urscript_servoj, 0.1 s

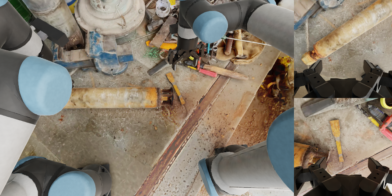R joints -175 -82 108 -99 -91 -1, 417 -137 148, -30 -5 -95, 12 -99 1, 85. L joints -203 -116 116 -89 -89 17, 332 313 306, -1 2 -100, -65 -76 -1, 85. Camera 63 68 767, 35 -4 -94, -13 -99 -1
servoj([-3.0496, -1.4288, 1.8924, -1.7268, -1.5926, -0.0236]) # right
rq_move(0) # right
servoj([-3.5469, -2.0298, 2.0201, -1.5516, -1.5565, 0.3004]) # left
rq_move(0) # left

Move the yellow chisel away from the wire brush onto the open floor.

servoj([-2.9680, -1.3401, 1.8756, -1.7587, -1.5990, -0.0707]) # right
